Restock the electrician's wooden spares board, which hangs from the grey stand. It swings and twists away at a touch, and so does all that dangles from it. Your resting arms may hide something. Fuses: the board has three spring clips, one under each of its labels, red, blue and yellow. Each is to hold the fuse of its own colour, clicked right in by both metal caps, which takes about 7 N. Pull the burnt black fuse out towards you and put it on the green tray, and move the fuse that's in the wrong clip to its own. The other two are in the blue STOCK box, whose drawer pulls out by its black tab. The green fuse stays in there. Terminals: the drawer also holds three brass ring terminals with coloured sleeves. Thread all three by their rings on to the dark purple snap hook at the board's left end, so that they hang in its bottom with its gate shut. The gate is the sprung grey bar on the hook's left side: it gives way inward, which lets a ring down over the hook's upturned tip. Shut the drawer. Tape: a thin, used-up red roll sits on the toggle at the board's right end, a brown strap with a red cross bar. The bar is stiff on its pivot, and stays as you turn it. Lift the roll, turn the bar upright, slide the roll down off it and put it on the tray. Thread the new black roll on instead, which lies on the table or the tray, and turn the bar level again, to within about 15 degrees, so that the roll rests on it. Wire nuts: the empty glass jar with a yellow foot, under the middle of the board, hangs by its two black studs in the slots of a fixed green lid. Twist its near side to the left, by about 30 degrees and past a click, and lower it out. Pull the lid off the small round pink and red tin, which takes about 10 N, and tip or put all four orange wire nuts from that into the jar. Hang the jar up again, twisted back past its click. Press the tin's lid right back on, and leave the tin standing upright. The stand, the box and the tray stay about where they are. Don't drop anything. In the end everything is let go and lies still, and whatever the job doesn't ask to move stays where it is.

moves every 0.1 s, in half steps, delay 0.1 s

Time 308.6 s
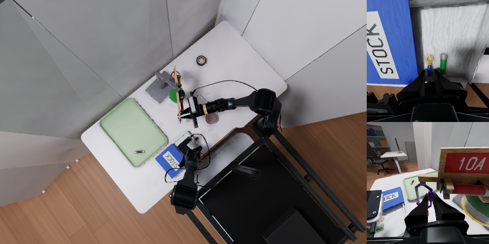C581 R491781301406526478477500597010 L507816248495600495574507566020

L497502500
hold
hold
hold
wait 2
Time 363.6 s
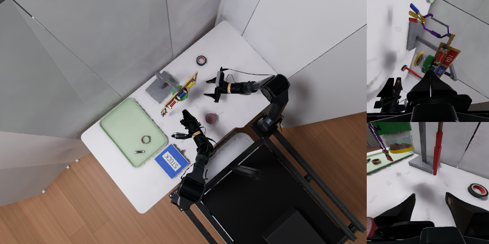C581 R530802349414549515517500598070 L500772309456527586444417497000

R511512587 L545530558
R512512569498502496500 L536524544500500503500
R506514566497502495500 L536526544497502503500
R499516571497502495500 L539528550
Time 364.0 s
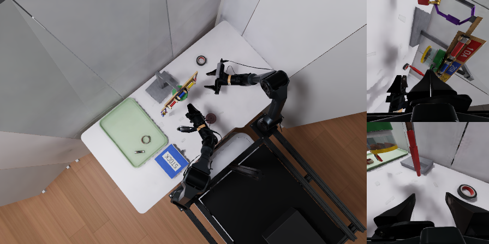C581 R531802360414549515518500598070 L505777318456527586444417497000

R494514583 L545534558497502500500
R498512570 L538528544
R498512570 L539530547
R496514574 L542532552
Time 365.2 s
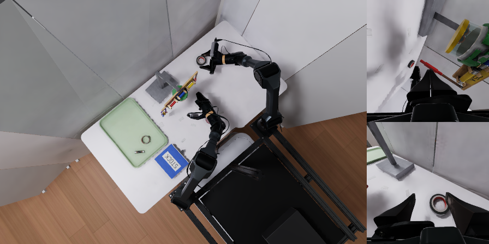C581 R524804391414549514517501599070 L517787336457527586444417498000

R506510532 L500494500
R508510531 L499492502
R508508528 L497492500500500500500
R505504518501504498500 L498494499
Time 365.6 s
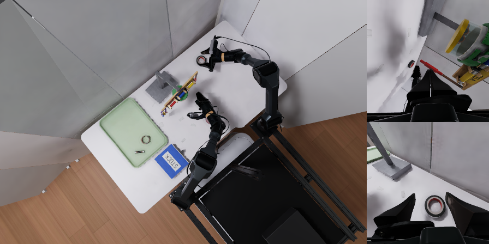C581 R523805394414550514517501599070 L517787336457527586445417498000

R503500508 L500494500
R505500504503502500500 L500492500
R503500505 L499492502
R505500507 L497492500
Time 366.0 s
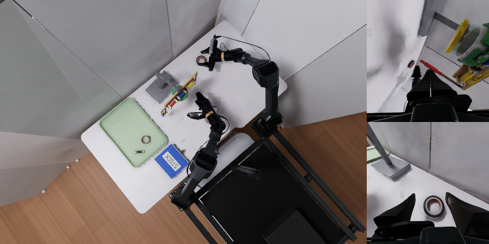C581 R523805395414550514516500599070 L517787336456527586445417498000

R506500505 L498494499
R506500505 L498494499
R505500504 L498494499
R505500504 L498494499
R505500504 L498494499
R506500505 L498494499
R506500505 L498494499
R505500504 L500496500
R505500504
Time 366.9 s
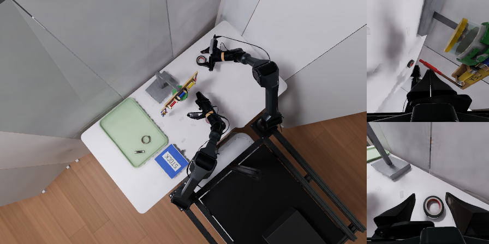C581 R523805395414550514516500599070 L517786336456527586444417498000

R505500504
R505502504
R507520514500504500517
R506536521500504503517
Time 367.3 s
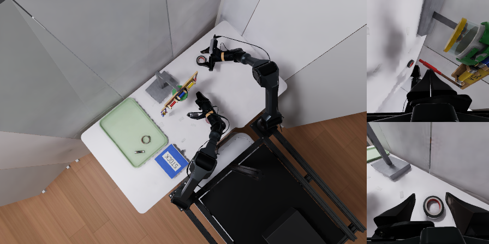C581 R523805395414549514516500599075 L517786336456527586445417498000

R506540524500504503508
R507538522
R505528518
R504520514
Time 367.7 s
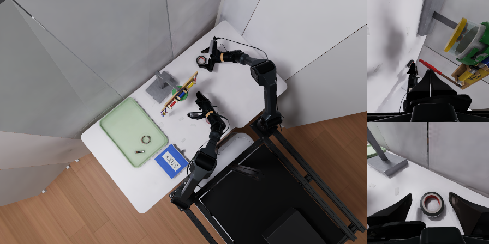C581 R524812397414549515518501598087 L517786336457527586445417498000

R504518511
R504516511
R504516511
R504514511
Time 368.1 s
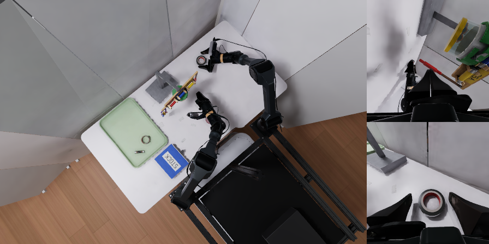C581 R524816397414549515517501598087 L517787336457527586444417498000

R505510510
R503504505503500500500
R503500503
R503498503
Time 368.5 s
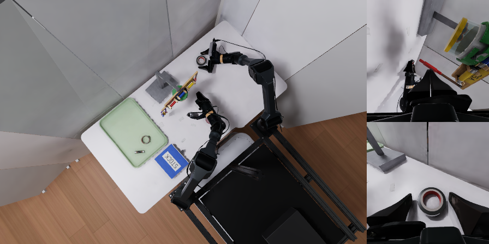C581 R524817397414549515517500598087 L517787336457527586444417498000

R503500503
R503500503
R503500503
R502500504
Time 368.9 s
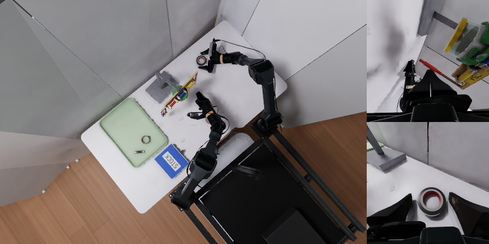C581 R524817397414549515517500599087 L517787336457527586444417498000

R503500503
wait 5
R502500501498502499460
R502500501498502499460
R502500501498502499460
R502500501498502499460
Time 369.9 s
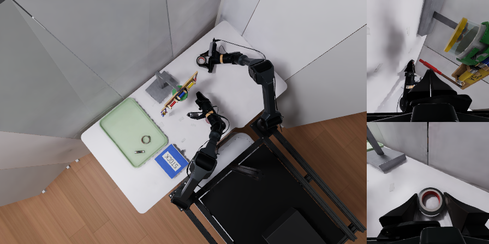C581 R524817397414549515517499599060 L517787336457527586444417498000

R502500501498500499460
R503500503498500499460
hold
hold
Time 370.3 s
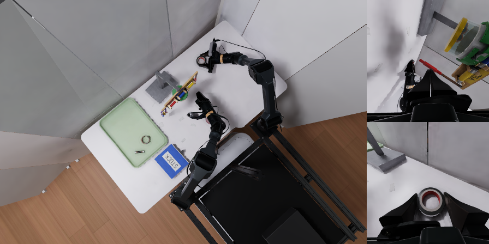C581 R524817397414549515518500598060 L517787336457527586444417498000

R504472495
R505446488500500497490
R502446462501498498490
R496458438503494503490
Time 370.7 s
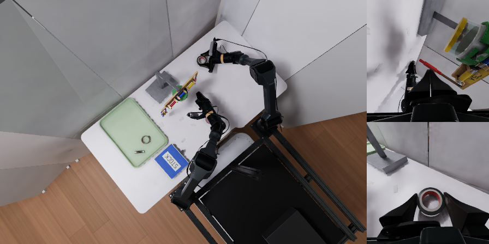C581 R524812396414550515518501598060 L517787336457527586444417498000

R493476420505492504490
R489484440503492505490
R489484437503492505490
R491482431503494505490
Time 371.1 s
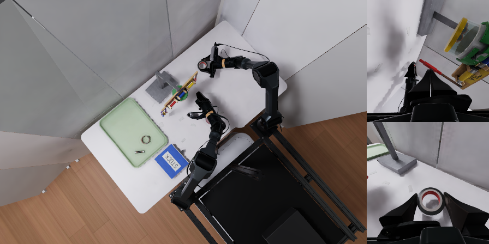C581 R525809385414550513515501599060 L517787336457527586444417498000

R493482420503492505490
R490484411503490505490
R491484410503490505490
R493484414503492505490
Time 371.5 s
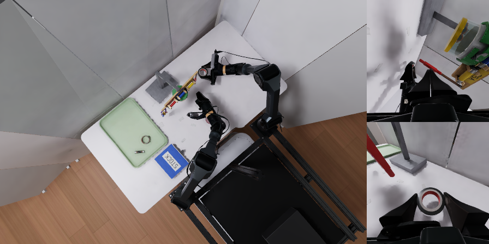C581 R525808370413549509511501599060 L517787336457527586444417498000

R492484442503494505490
R492486451503496505490
R493486457503496505490
R493488454503496505490
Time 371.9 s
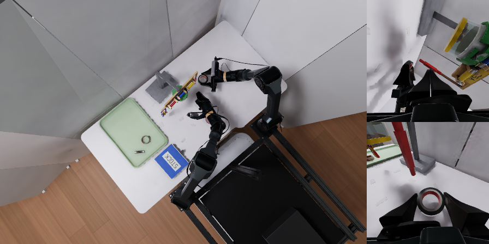C581 R525807361413548508509501600060 L517787336457527586444417498000

R493488459503494505490
R493488465503496505490
R492488472503496505490
R493488475502496504490
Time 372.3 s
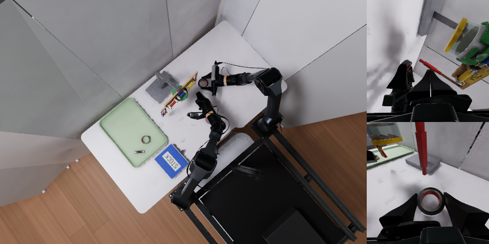C581 R525807356412548507508501600060 L517787336457527586444417498000

R493488478
R494488479
R496494486
R497498495502498501490
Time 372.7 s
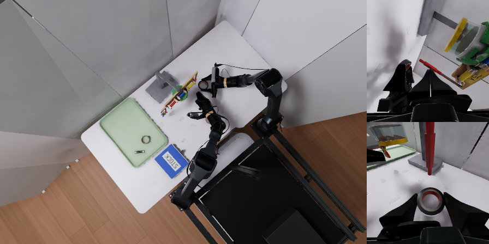C581 R525807353412547506507501600060 L517787336457527586444417498000

R495496496
R495496496
R495496496
R495496496
R495496496
R497498497
R496498499
hold
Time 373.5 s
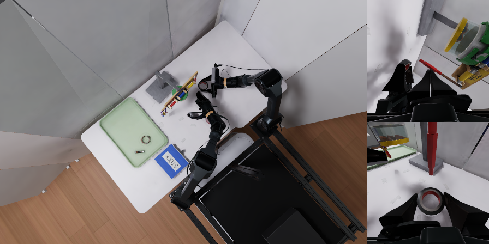C581 R525806353412547506506500600060 L517787336457527586444417498000

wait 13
R480502504 L489496491
R461504508498502499490 L479492484503498500500
R450504509 L476492479
R450508509495504496490 L475492480
R452510509495504496490 L485496487
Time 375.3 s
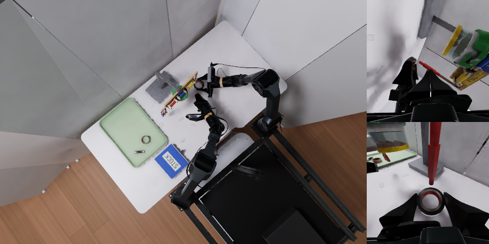C581 R518805354411545505505499600060 L515787333457528586444417499000

R455510509495504496490 L497500495502500501500
R473512506497504495490
R490514505497504495490
R505496507498502496490 L499496502
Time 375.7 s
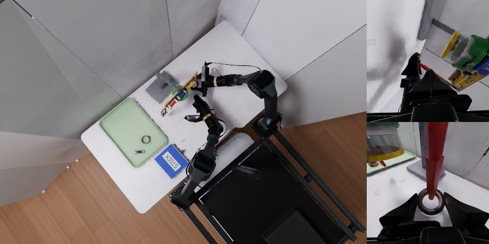C581 R510805355411545506506499600060 L514787332457528586444417498000

R509476511501500496490 L499496502
R509466511
R508460509
R509464508
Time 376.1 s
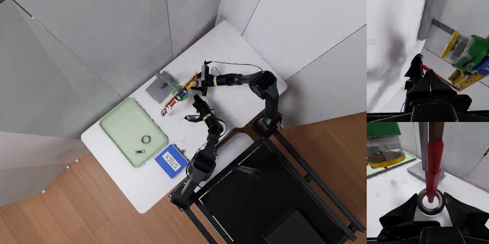C581 R510800355411545505505499600060 L514787332457528586444417498000

R510466506
R510454506500498497490
R512442508500496500490
R512430508500494503490
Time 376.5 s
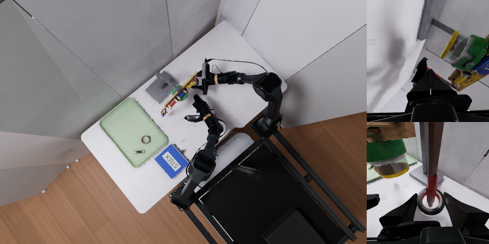C581 R510792355410544503503499600060 L514787332456527586444417498000

R512424505500494506490
R511422502500494506490
R511424502500494506490
R510448504
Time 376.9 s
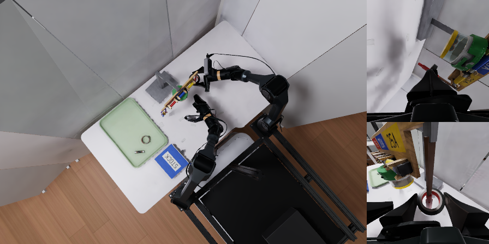C581 R511782355409541500500499600060 L514787332456527586444417498000

R512458505500496503490
R513462506
R513462509502498501490
R514464512499498502490
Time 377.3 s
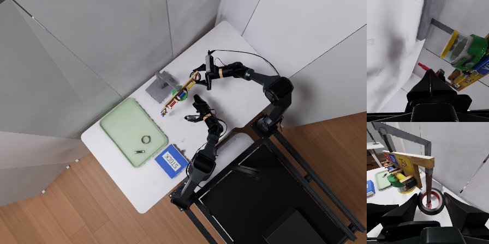C581 R512774355408539497497499600060 L514787332456527586444417498000

R514472512
R514478512500500500490
R515480510
R511484509
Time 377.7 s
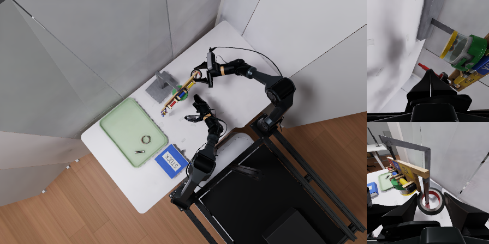C581 R513770356408538496495500600060 L514787332456527586444417498000

R508494507
R505504504500500497490
R505506504
R505506504
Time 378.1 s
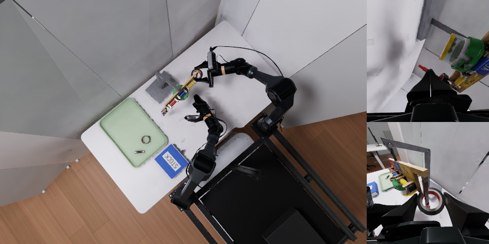C581 R513769356408538495495499600060 L514787332456527586444417498000

R505504504
R505504504
R505504504
R505504504
R505504504
R503504505
R503504505
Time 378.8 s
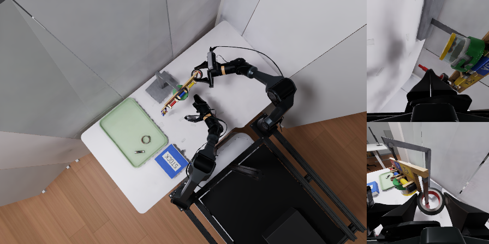C581 R514770356408538495494500600060 L514787332456527586444417498000

R503502505
R502502504
R502502504
R502502504
R502502504
R502502504
R502502504
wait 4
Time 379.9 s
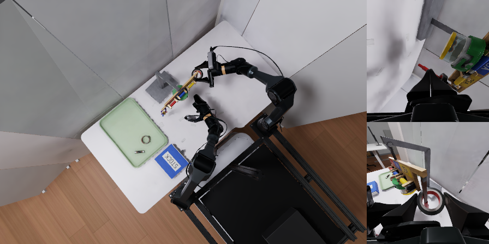C581 R514770356408539495495500600060 L514787332456527586444417498000

L508508528507492495500
L515514556515482492500
L515518559515480492500
L515522559515476489500
L521522564516476488500
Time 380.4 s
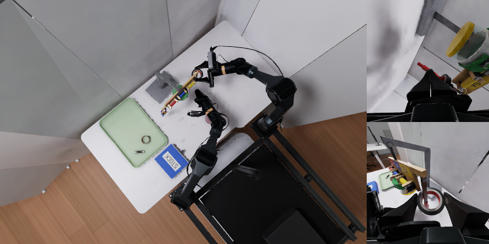C581 R514770356408539495495500600060 L516789343449521583442420485000

L522518554515480489500
L522522551513486479500
L521524555512490468500
L515522556513496464500
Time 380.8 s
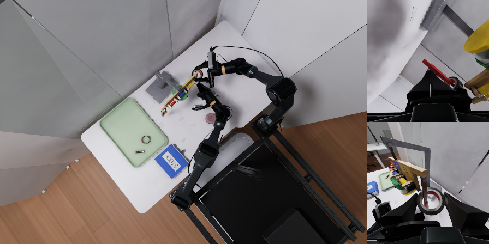C581 R514770356408539495495500600060 L519792353442518579437428470000

L508522555512500465500
L487520545506502478500
L470518537499502492500
L461502511495500509500
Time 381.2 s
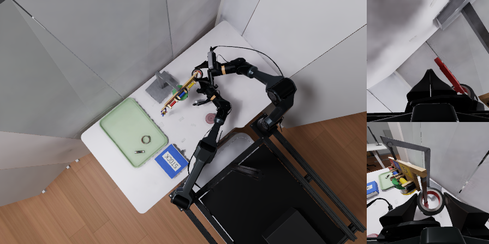C581 R514770356408539495495500600060 L518794360443521580429439465000

L460488489493500520500
L467484477489500528500
L470480474488502532500
L473478473485500535500
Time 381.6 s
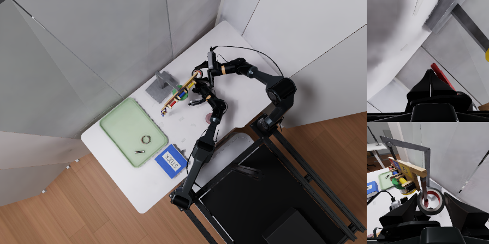C581 R514770356408539496495500600060 L512794358440518578439427470000

L474480472484500537500
L474476475484498537500
L474472478484496537500
L479466484487496533500
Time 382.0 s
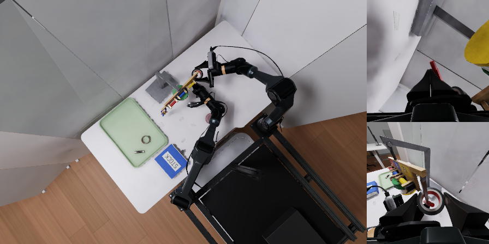C581 R514770357408539496495500600060 L509792354438514577453415477000

L484462488488496529500
L488470492493498517500
L493478496496498510500
L508510491501500496500
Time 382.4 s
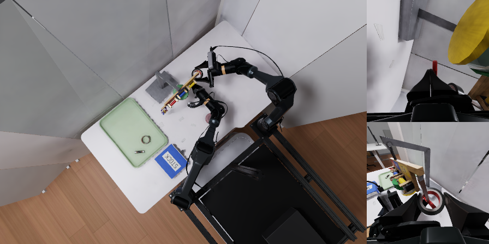C581 R514770357408539496495500600060 L507789352435509576466408482000

L522536487503502487500
L535520469503502484500
L546500453502504486500
L540492460501504490500
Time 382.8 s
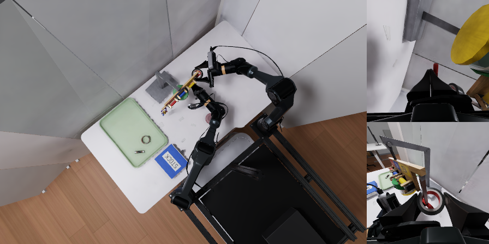C581 R514770357408539496495500600060 L510792349436512576461410482000

L539478462499516486500
L533480462495524485500
L530486465492526482500
L532488470493524483500
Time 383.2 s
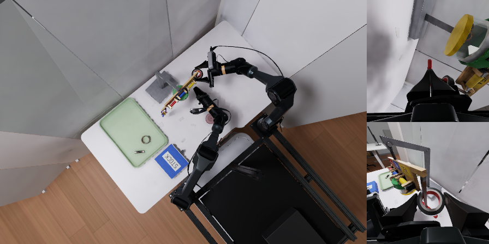C581 R514770357408539496495500600060 L514788342443517581454412486000

L529492473492522485500
L524494476493518486500
L521496479494516489500
L520498480494514489500
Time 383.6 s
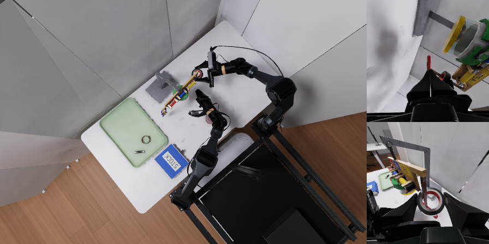C581 R514770357408539496495500600060 L517786339452523585448415494000

L519498482495514490500
L517500486497510492500
L508502491497504495500
L501506496
